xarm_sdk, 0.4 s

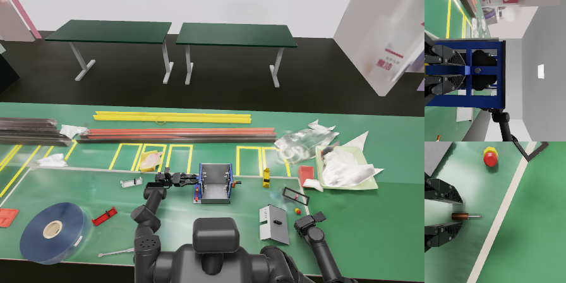R 277 -542 20, 11 -24 -97, -92 -40 0, 37. L 523 113 192, 5 -100 5, -100 -5 0, 18. Camera -105 0 1324, 64 2 -77, 4 -100 1
right.set_servo_cartesian([277.4, -542.1, 19.7, -179.8, -15.1, -66.3])
right.set_gripper_position(294)
left.set_servo_cartesian([523.5, 113.2, 192.5, 1.9, -87.2, 90.7])
left.set_gripper_position(142)

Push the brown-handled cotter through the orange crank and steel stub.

right.set_servo_cartesian([278.4, -544.5, 16.3, -179.9, -15.2, -66.4])
right.set_gripper_position(295)
left.set_servo_cartesian([519.5, 113.6, 182.7, 32.9, -87.9, 59.4])
left.set_gripper_position(25)
